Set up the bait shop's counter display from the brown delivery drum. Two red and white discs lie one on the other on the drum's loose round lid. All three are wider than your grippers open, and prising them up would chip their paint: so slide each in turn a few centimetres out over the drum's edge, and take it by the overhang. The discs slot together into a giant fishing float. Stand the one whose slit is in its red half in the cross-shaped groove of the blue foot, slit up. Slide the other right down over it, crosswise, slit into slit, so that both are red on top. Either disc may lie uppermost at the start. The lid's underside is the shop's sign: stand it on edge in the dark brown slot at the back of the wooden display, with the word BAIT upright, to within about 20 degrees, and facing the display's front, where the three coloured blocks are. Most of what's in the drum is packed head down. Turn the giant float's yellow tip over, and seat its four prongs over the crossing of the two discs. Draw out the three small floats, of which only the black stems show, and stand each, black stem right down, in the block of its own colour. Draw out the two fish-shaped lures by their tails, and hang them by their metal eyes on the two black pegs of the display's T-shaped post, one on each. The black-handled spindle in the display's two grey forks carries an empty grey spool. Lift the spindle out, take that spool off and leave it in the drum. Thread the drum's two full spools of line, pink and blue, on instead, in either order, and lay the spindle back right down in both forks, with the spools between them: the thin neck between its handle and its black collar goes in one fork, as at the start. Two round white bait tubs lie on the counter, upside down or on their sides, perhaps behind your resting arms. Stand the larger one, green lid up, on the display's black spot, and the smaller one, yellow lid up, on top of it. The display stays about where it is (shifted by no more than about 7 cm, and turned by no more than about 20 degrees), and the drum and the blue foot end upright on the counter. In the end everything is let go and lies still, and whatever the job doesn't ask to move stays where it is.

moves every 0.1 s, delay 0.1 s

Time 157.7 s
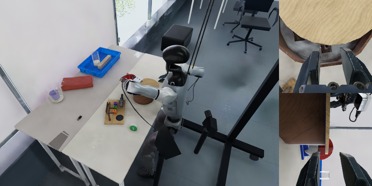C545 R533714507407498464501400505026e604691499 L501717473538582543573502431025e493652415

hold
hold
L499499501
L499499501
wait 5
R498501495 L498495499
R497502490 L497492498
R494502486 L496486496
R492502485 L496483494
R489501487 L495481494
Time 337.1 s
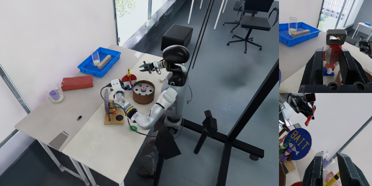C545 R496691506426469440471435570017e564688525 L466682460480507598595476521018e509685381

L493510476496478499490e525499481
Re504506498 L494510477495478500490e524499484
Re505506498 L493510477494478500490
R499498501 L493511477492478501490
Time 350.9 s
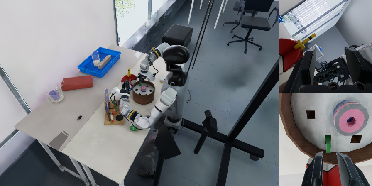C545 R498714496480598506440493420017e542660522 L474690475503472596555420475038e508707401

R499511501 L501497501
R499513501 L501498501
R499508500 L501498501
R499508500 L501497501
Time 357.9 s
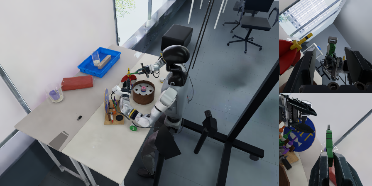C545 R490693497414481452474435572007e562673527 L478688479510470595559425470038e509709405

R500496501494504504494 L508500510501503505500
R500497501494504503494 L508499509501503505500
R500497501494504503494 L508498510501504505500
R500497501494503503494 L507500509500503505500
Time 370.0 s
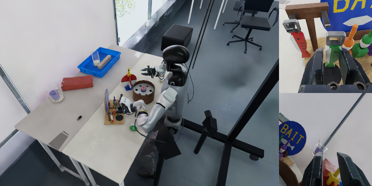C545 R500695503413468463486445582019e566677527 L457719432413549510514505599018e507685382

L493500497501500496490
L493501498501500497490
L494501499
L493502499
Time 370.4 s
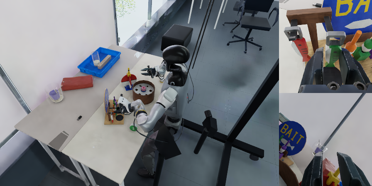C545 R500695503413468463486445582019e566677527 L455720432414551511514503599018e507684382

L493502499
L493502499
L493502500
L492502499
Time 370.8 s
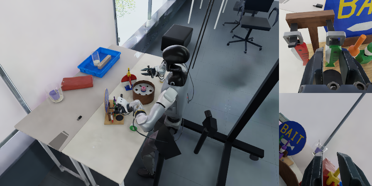C545 R500695503413468463486445582019e566677527 L453720431414551510514504599018e507684382

L492502499
L492503499
L493503500
L496503500
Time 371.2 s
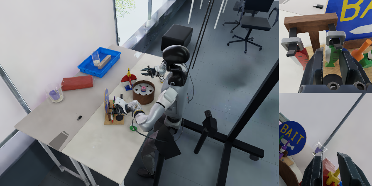C545 R500695503413468463486445582019e566677527 L451721431415551511514504599018e506684383

L498501500
hold
hold
R498501494505498495512 L499500500500499499514
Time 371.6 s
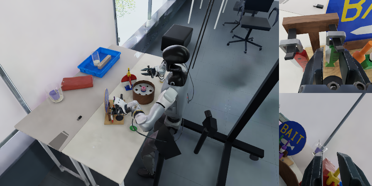C545 R500695503413468463486445582019e567676527 L450721431415551510514504599018e506684383

R496502488511496491512 L499500500500499499508
R492502486514496488507 L500500500500500500505
R490504486514495487500
R489506487513495486500 L507496499
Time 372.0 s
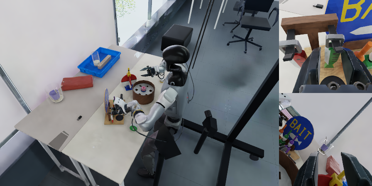C545 R498696499412485454474435571030e568671527 L450721431415551510514504599025e506684383

R489507488513495486500 L515492497
R487508489514496486500 L526486497
R486508491514496486500 L531482498501501500500
R484509493514496486500 L527477504501510499500
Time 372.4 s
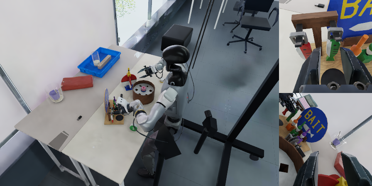C545 R494699494416511447456429555030e567667526 L458716430415551511515505599025e509678380

R483508494514496487500 L521475510501517498500
R480509495515497487500 L515477514500522497500
R479509495515497487500 L513480517499523497500
R478511497515497486500 L511481516498523498500
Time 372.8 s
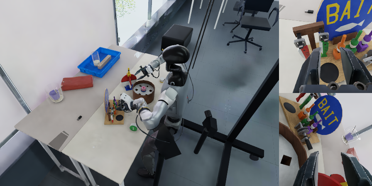C545 R488702492422534447442428539030e562666527 L462707434420551531539506592025e514667377

R477511498515497486500 L510482515498523498500
R475512499515498486500 L510483514497523498500
R474512501515499487500 L508483513497522498500
R475513501515500487500 L507483512496522498500
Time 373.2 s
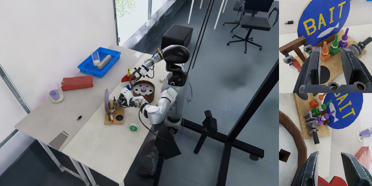C545 R482707491432554450430434525030e554667526 L465700440430553549561508579025e518658377

R475513502516501488500 L505483510496521498500
R476514501516501487500 L505483509496521498500
R477514501517501487500 L505482508496521498500
R478513499517502488500e464502483 L505481507496520499500
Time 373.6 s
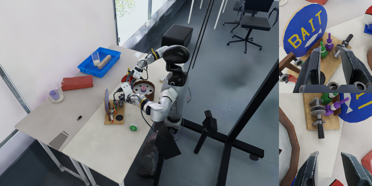C545 R475713489444573461418443513030e541667522 L469694445448556564581509558025e520656377

R480513498517503488500e465502480 L504481507495520499500
R481510495516503489500 L504481507496521498500
R481508493516504490500 L504481507496521498500
R485508493515504490500 L504482504497518497500
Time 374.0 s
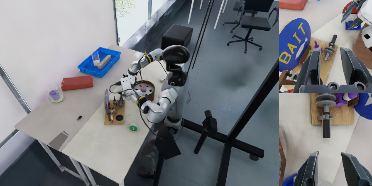C545 R469720486459588478409458503030e528668514 L473686450472559575595509529025e515659378

R489506493514504491500 L503485503498515497500
R491502495512504494500 L502488500498511497500
R492498498508503498500 L499493499499506498500
R493497498506502499500 L499494499499504498500
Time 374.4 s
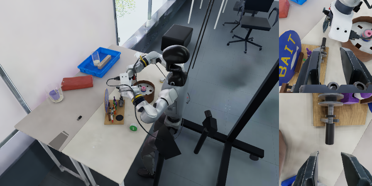C545 R468723484467594489406466501030e522668506 L475683452484561577599507515025e510662380

R493497497506501498500 L500494500500505497500
R493497493506501498500 L501492502501506497500
R492497495506502498500 L501494501501506497500
R492496495506502498500 L501494501500506497500
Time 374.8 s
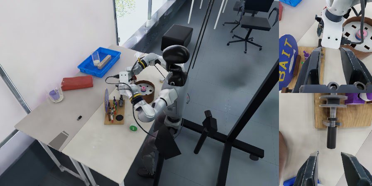C545 R468725482472596496404472501030e519669501 L476680453493562578600504506025e507663381

R493496495506501499500 L501494501500505498500
R493494498505501501500 L499497500
R494493500503500502500 L498499499
R494492500502500502500 L498499499
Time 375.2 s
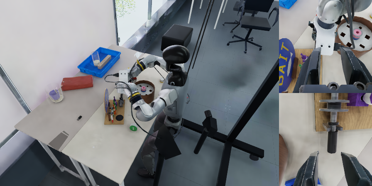C545 R468725481475597499403475501030e518669498 L477680453496562578600503502025e506663382

R494492499502499503500
R494492499502499503500 L499498500
R494491499501499503500 L498499500
R494491499501499503500 L498499500
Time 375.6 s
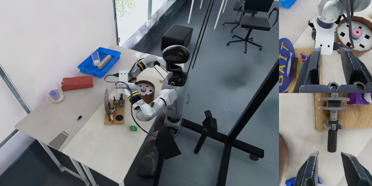C545 R468726481475597500403475501030e517669498 L477680453497562578600503502025e506663382

R494491499501499503500 L499498500
R494491499501500503500 L499498500
R494491499501500503500 L499498500
R494491499501500503500 L499498500
R494491499501500503500 L499498500
R494491499501500503500 L498499500
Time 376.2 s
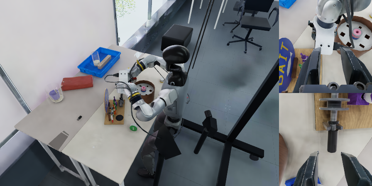C545 R467725481474597500403474501030e517669498 L477679453496562578600503502025e506663382

R496494499
R496495499
R496495499
R496495499
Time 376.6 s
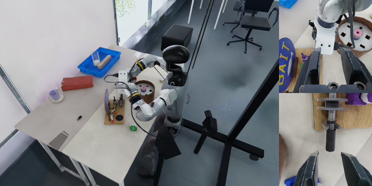C545 R467724481474596500404474501030e517668498 L476679453496562579600503503025e506663382

R496495499
R496495499
R496495499
R497495499
R498497499
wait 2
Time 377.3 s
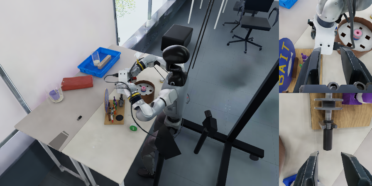C545 R466724481473596500404473501030e517668498 L476679453496562579600503503025e506663382

hold
R500503497501500502500
R501507494501500504500
R501513494501500503500
R500517496
R498517499
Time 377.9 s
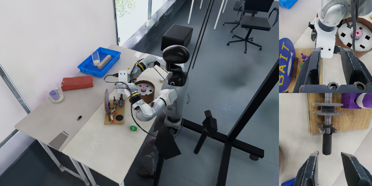C545 R466726479469595501405469501030e517670497 L476679453496562579600503503025e506663382

R497515502
R498513503
R499509502
R500509502
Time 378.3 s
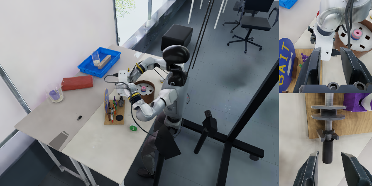C545 R465730479468595501405468501030e517673496 L476679453496562579600503503025e506663382

R500510501
R500512501
R499512501
R500509502
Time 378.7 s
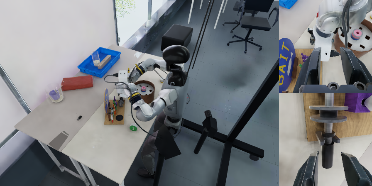C545 R464732479468595501405468501030e516674495 L476679453496562579600503503025e506663382

R501506501
R502504502
R502504502
R502504501
R502504501
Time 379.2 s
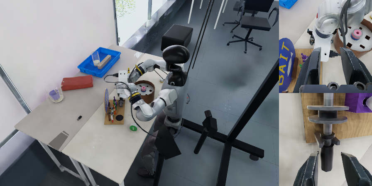C545 R463733479468595501405468501030e516675494 L476679453496562579600503503025e506663382

R503504501
R503504501
R503504501
R503504502
R503504502
R503504502
R502504502
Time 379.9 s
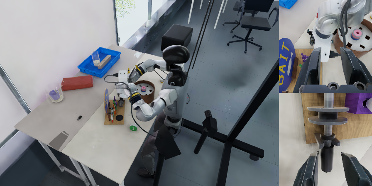C545 R464733479468595501405468501030e516675494 L476679453496562579600503503025e506663382

R502504502
R502503502
R502503501
R502503501
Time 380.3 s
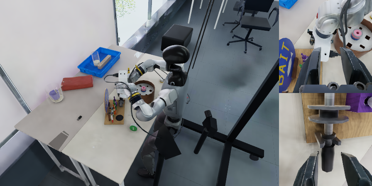C545 R464733479469595501405469501030e516675494 L476679453496562579600503503025e506663382

R502502501
R502502501
R502502501
R501502501
R501502501
R501502501
R501502501
R501502501
R501502501500500500470
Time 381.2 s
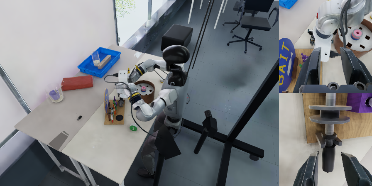C545 R464733479469595501405469501023e516675494 L476679453496562579600503503025e506663382

R501502501500500500470
R501502501500500500484
R501502500500500499484
R501502501500500499484
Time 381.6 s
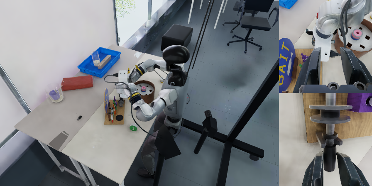C545 R464733479468595501405468501017e516675494 L476679453496562579600503503025e506663382

hold
hold
hold
hold
hold
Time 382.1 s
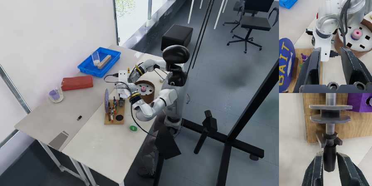C545 R464733479469595501405469501017e516675494 L476679453496562579600503503025e506663382

hold
hold
R501490500 L500500500500500500529
R501479500 L500500500500500500529
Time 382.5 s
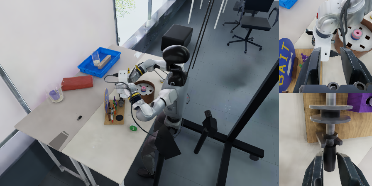C545 R464733479469595501405469501017e516674495 L476679453496562579600503503036e506663382

R501466499 L500500500500500500517
R499456497
R498464497
R504471498491501503490
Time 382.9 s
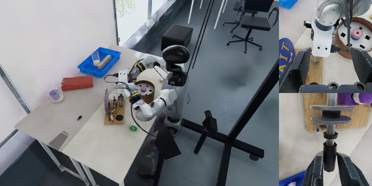C545 R464721481469595502405469501017e518668500 L476679453496562579600503503053e506663382

R508473503483503506490
R510471506478505508490
R512475501477504508490
R512476498476503508490
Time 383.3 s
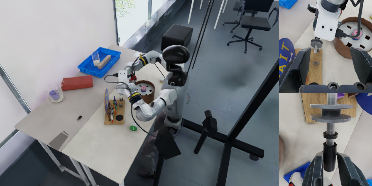C545 R468716486463592487408465515017e524666508 L476679453496562579600503503053e506663382

R510475500476503509490
R510475499476502510490
R509475499476502511490
R509475500476503511490
